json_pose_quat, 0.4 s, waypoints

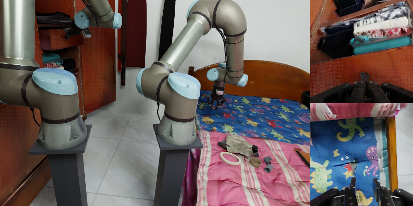R 500 -645 85, 2 0 -100, 34 94 1, 32. L 682 344 484, 46 68 -57, -83 56 0, 0. Camera -568 8 591, 90 -19 -40, -17 -98 8
{"right": {"position": [0.500, -0.645, 0.085], "rotation": [0.010, 0.172, 0.985, 0.001], "gripper": 0.032}, "left": {"position": [0.682, 0.344, 0.484], "rotation": [0.408, -0.415, 0.784, 0.216], "gripper": 0.000}}

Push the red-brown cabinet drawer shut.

{"right": {"position": [0.505, -0.679, -0.023], "rotation": [-0.001, 0.177, 0.984, 0.002]}, "left": {"position": [0.687, 0.365, 0.484], "rotation": [0.408, -0.415, 0.784, 0.217]}}
